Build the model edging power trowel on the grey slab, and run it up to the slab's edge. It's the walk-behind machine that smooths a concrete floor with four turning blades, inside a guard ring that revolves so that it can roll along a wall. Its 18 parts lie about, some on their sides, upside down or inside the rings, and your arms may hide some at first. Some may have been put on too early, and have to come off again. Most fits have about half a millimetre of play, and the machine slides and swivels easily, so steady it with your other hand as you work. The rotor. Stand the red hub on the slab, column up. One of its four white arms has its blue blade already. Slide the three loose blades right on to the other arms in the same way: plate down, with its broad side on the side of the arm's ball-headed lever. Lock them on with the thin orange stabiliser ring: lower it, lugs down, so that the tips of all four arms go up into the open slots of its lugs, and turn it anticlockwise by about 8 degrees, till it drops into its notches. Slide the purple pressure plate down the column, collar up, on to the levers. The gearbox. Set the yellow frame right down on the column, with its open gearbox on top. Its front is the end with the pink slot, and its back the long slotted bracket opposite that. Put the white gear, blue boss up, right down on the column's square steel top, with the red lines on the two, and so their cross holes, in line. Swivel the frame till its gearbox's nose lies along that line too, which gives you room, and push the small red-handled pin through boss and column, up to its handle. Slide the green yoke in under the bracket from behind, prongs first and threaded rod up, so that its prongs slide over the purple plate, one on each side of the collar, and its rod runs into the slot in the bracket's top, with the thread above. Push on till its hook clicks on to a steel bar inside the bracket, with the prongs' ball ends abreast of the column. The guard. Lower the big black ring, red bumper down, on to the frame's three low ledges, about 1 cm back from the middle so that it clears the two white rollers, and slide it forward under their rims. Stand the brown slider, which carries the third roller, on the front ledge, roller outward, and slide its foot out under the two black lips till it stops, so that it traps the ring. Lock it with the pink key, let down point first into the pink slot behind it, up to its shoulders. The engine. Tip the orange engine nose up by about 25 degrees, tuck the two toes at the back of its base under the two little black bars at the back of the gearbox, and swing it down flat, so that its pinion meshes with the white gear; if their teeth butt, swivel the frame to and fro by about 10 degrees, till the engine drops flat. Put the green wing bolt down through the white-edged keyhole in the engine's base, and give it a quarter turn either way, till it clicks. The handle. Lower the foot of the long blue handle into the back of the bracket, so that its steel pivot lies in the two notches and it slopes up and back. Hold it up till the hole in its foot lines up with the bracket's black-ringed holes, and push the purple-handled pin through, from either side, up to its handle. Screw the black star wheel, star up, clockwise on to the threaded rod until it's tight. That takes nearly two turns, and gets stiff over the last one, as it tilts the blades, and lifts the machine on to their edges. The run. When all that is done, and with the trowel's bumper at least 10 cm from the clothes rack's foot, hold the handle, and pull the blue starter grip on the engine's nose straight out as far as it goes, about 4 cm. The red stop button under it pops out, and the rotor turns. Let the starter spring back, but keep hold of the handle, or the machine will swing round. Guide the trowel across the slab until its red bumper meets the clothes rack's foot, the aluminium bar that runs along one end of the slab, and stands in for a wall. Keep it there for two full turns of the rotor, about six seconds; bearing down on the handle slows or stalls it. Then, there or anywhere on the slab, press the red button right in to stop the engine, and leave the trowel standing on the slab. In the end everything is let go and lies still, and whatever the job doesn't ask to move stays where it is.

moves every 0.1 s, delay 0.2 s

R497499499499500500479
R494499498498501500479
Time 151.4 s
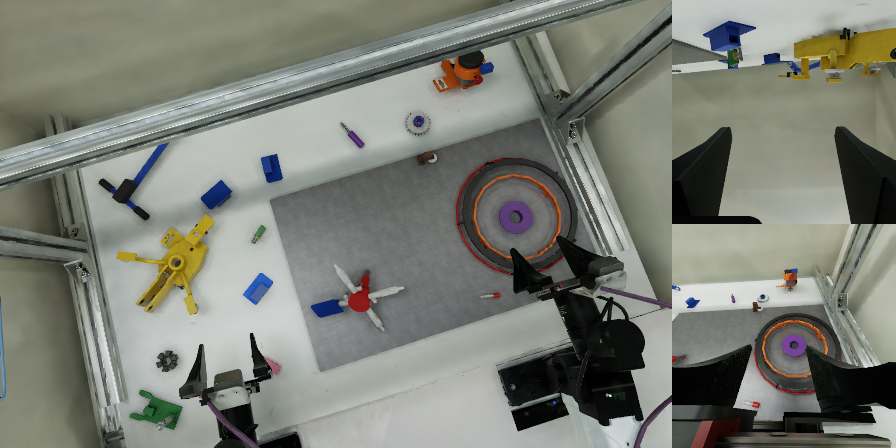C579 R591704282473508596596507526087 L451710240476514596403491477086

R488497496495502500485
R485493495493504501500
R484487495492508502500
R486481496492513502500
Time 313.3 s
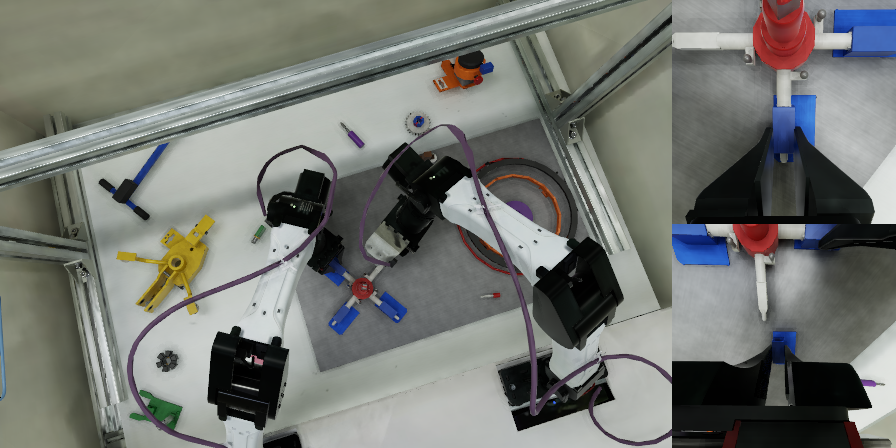C579 R531731291466589468425495565017 L498734275514598489436501424017

R504504480492499498490
R502499487495500499490
R502498492496500499490
R503498495
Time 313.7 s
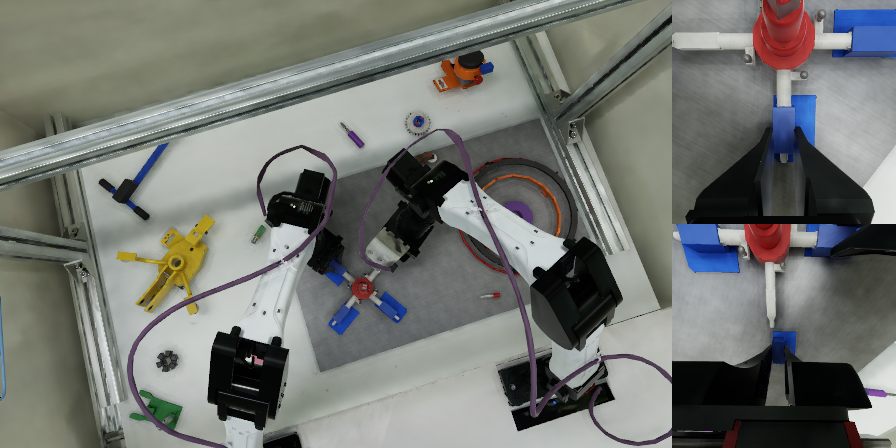C579 R531733287468587464424499565017 L498734275514598489436501424017

R503499497
R502499499
hold
hold
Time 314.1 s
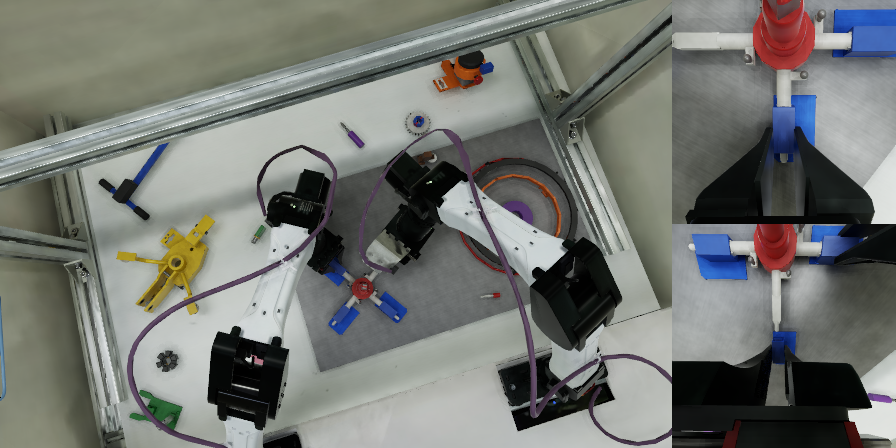C579 R532732285468586461424501565017 L498734275514598489436501424017

R499499502
R499499502
R499499502
R499499502
R499499502
R499499502
R499499502
R499499502
R499499502
R499499502
R499500502
hold
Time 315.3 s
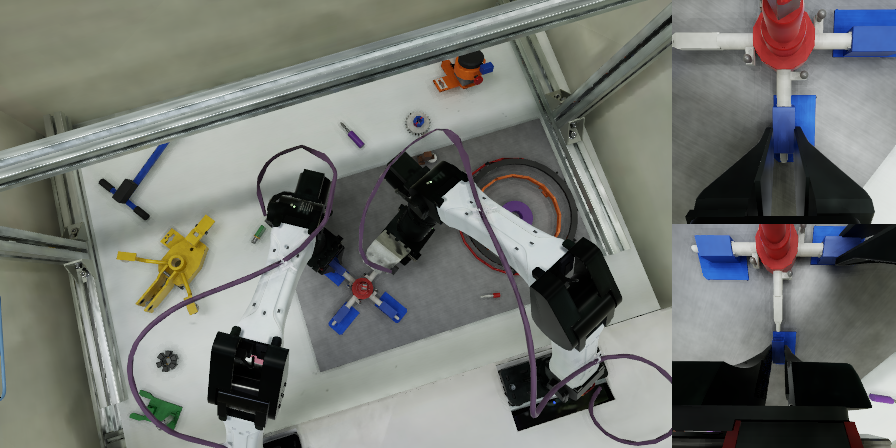C579 R532732285468586461424502565017 L498734275514598489436501424017

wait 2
R500501500
R499502498
R498503496
R496504494499501500490
R496504493
R496505493
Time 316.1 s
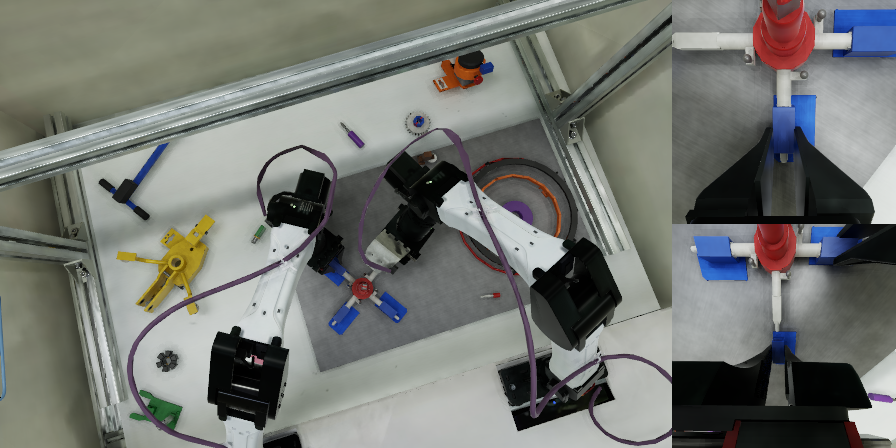C579 R531732285468586461424502565017 L498734275514598489436501424017

R498505495
R499505496
R500505496
R501505496
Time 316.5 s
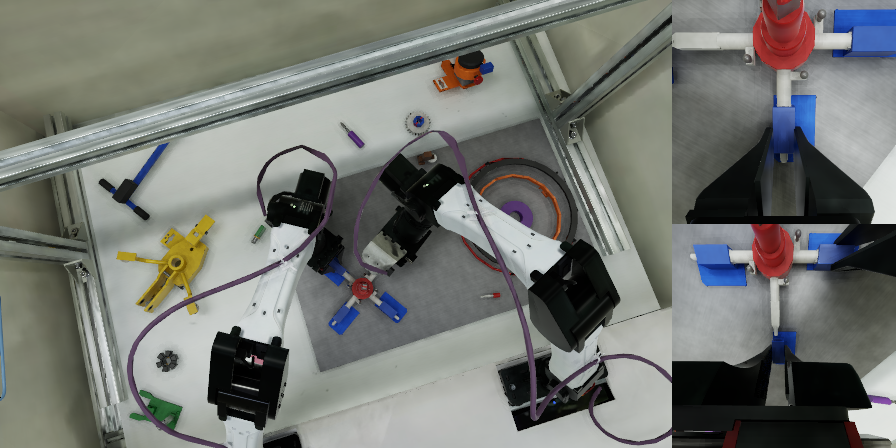C579 R530732284468586461425502566017 L498734275514598489436501424017

R501505495
R501505495
R500503496
R499501498
R498500499
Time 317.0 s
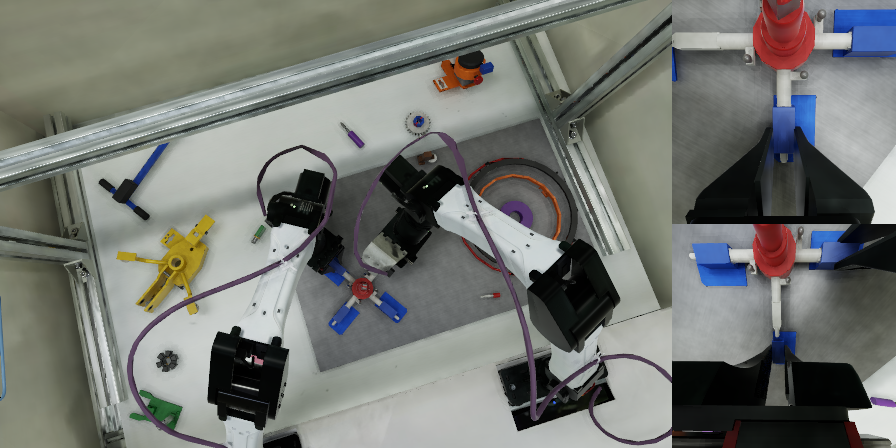C579 R531733283469586461425502566017 L498734275514598489436501424017

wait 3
R498499498
R498499497
R497498495500498501490
R496498494
R496497493
R496497493499497500490
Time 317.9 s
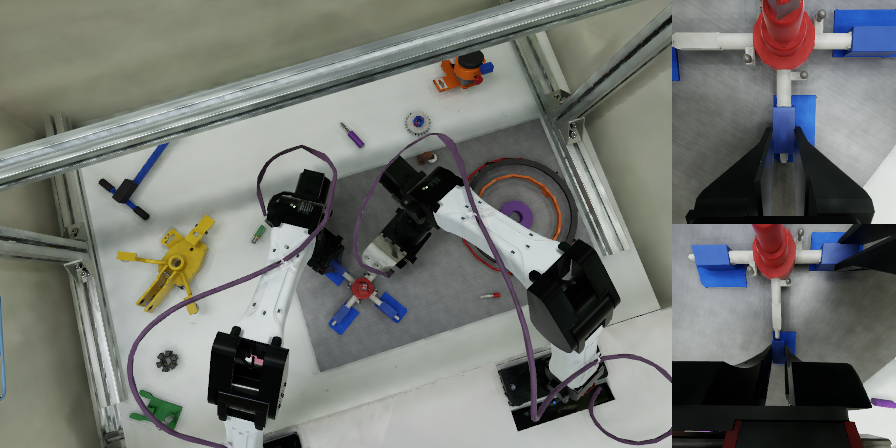C579 R530733283468586461425502566017 L498734275514598489436501424017

R498497494
R499497495
R500497496
R500497497
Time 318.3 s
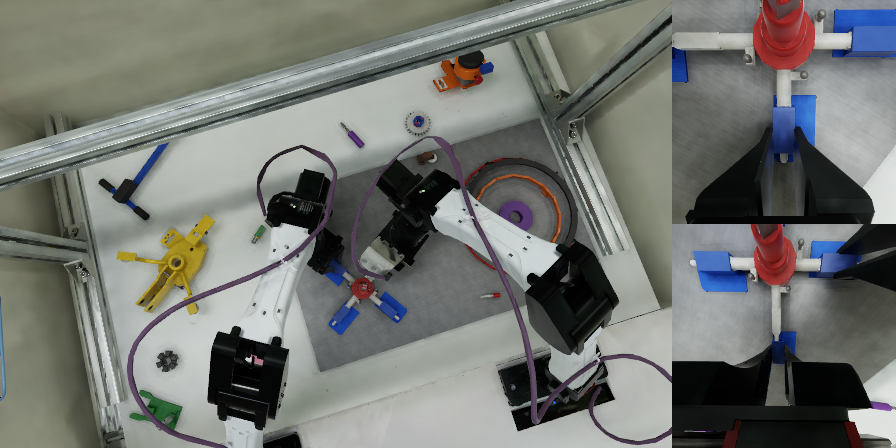C579 R529733282468586461424501565017 L498734275514598489436501424017

R501497497
R501497497
R501497497
R501497498
R501497502
R501498504
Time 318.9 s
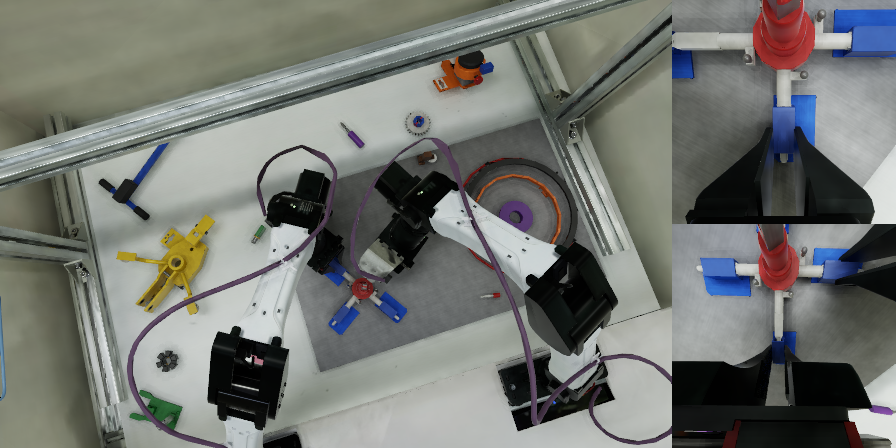C579 R529733280469586459423503564017 L498734275514598489436501424017

R500498504
R500498504
R500498503
R499499503
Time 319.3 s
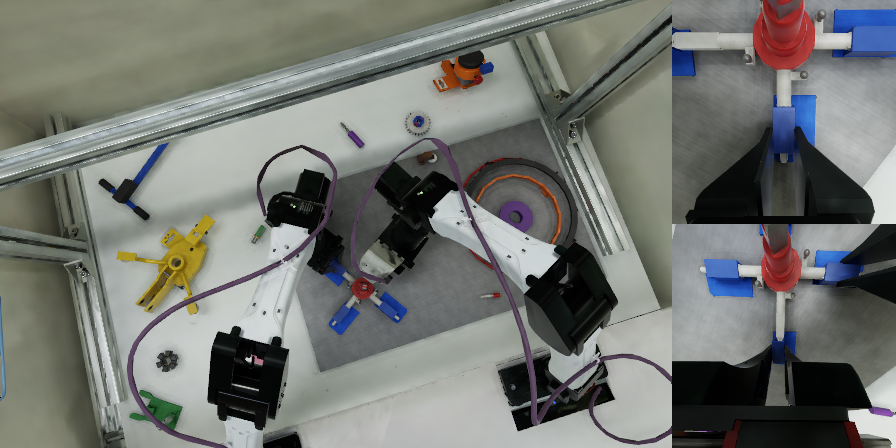C579 R529733280469586458423503563017 L499734275514598489436501424017

R499499503
R499499503
R499499503
R498500503
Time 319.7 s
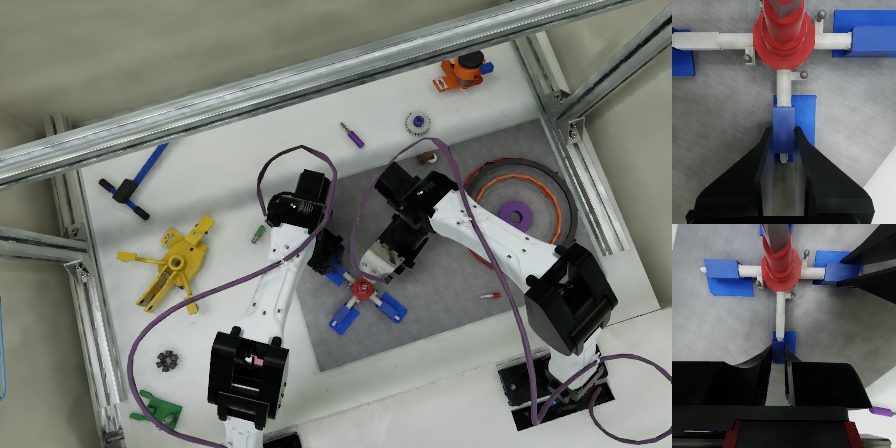C579 R529733280470586458423504563017 L499734275514598489436501424017

R498500503
R498500502
R498500502
R498500502
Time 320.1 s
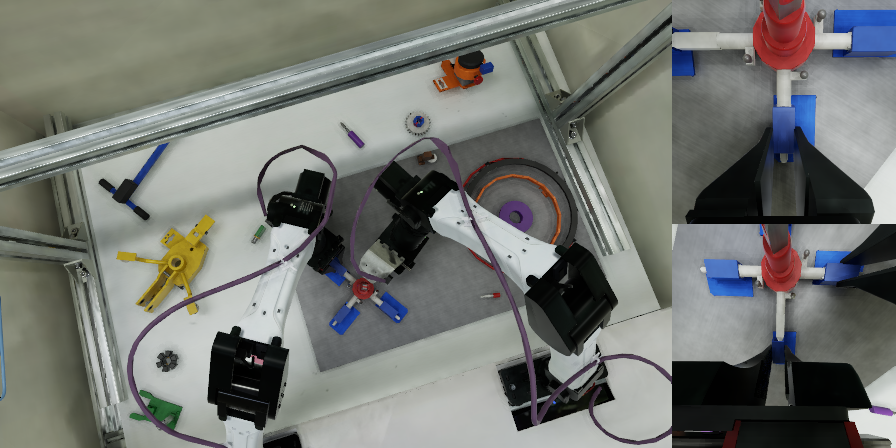C579 R529733280470586459423504563017 L499734275515598489436501424017

R498500502
R498500502
R498500502
R497500500
R495500499
R492500495501501501490
R490500492
R487500489501502501490
R488500486
R489499486
R489498485499502502490 L501500502
R488498484499502503490 L502500503
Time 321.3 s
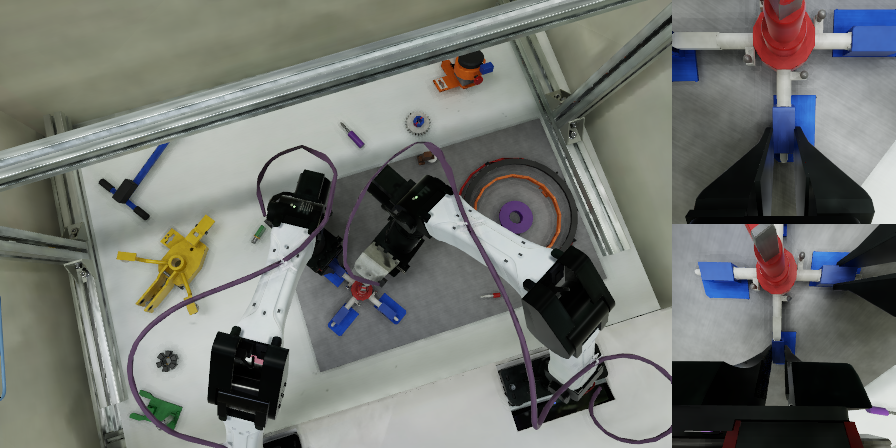C579 R527733279471587461423503564017 L498734275513598488435499424017

R487498482499501504490 L502500503
R487498482499500504490 L502500503
R486498481499500504490 L503500503
R485498481498500505490 L503500503
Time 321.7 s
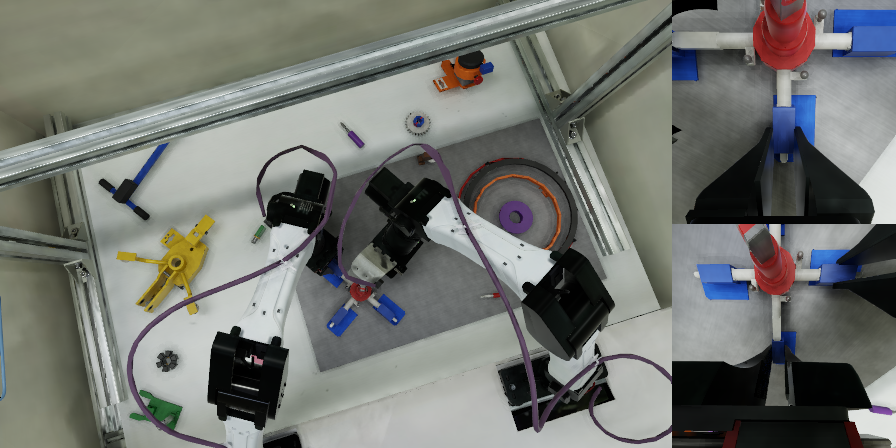C579 R527733279471588462425504566017 L498734275513598488435499424017

R486498481498499505490 L503499502
R486498482498499505490 L503499501
R486498482498498505490 L503499502
R486498482498498505490 L504499501
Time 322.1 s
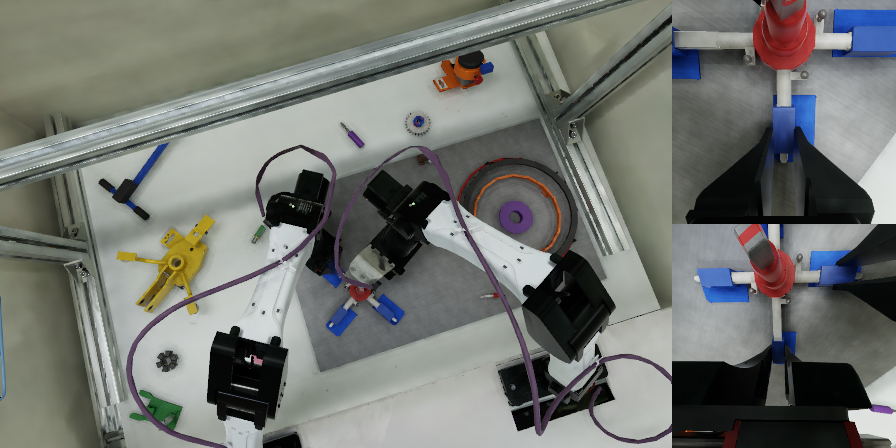C579 R526733278471588463426504567017 L497734275513598488435499424017

R486498482498498506490 L503499502
R486498482498498506490 L504499502
R487499482498498506490 L504499502
R486498482497497506490 L504499501
R487499482497497506490 L504499502
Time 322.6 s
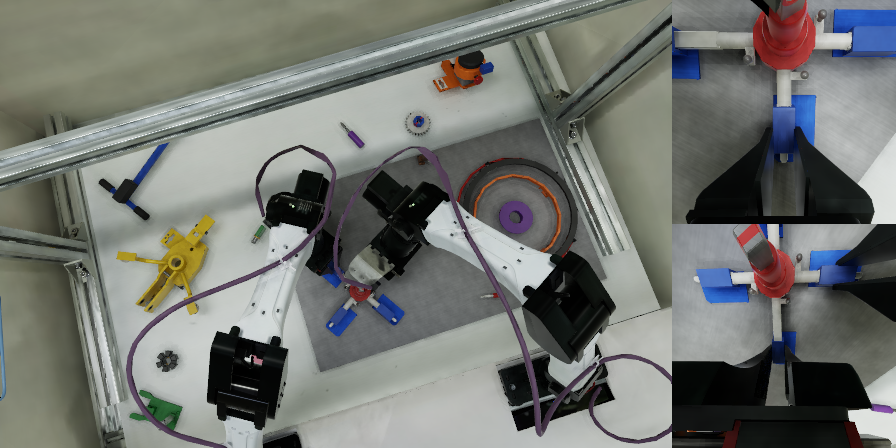C579 R526733278471588463427505568017 L497734275513598488435499424016

R487498483497497506490 L503499502
R487498483497498505490 L503499502
R488498484497498505490 L503499502
R488498484497498505490 L503499502
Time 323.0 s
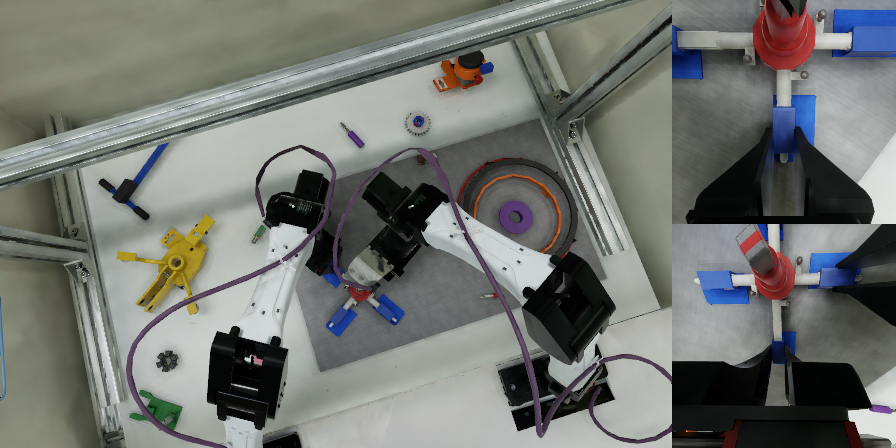C579 R526733278471588463426504567017 L497734275513598488435499424016

R489498485497498505490 L503499501
R494498491498500504490 L503499501
R503498502 L503499500
R504498503 L503499501
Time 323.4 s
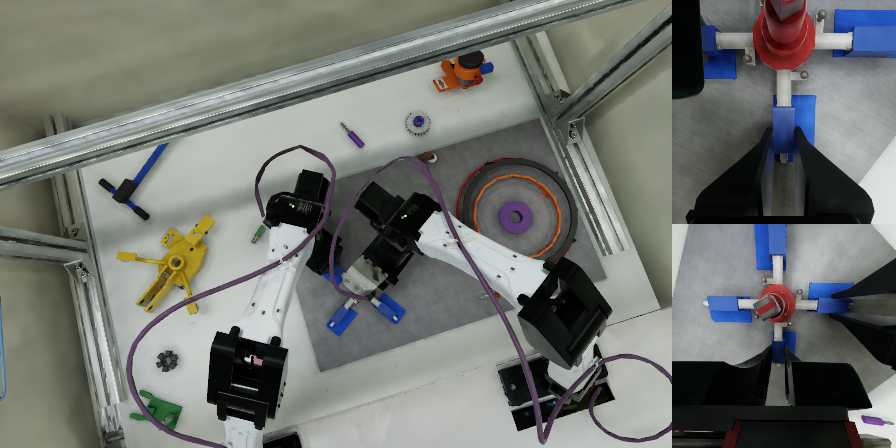C579 R522733273469586460424502564017 L497734275513598488436499423016

R504497502 L503499501
R504498501 L503499501
R503498501 L503499501
R502498501 L503499501
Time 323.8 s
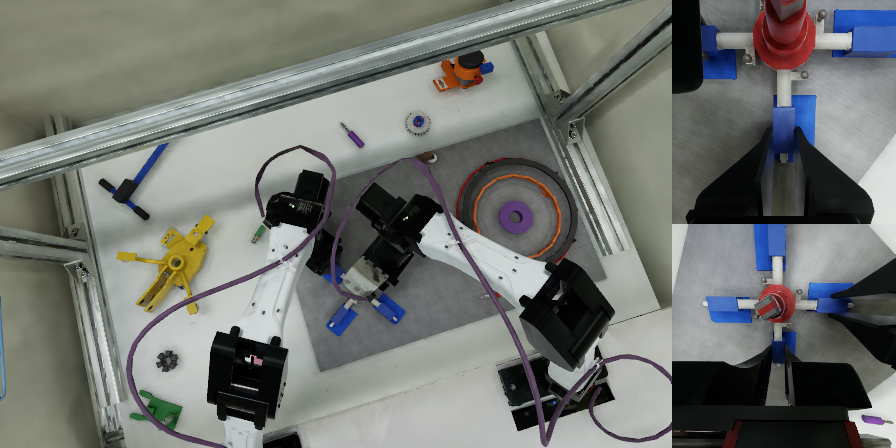C579 R522733273468586461424501565017 L497734275513598488436499423016

R503498503
R505498506
R508497510
R510497514502500500490
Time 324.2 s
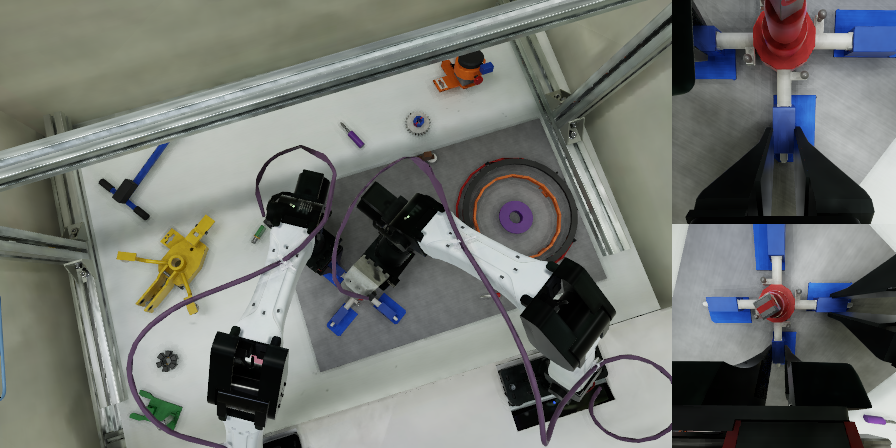C579 R522733273467586460425502566017 L498734275513598488436499423016

R509497514 L498500499
R507497514503499500490 L496501498
R504497510503499499490 L494501495497500503490
R502497507503499499490 L494501494497500503490
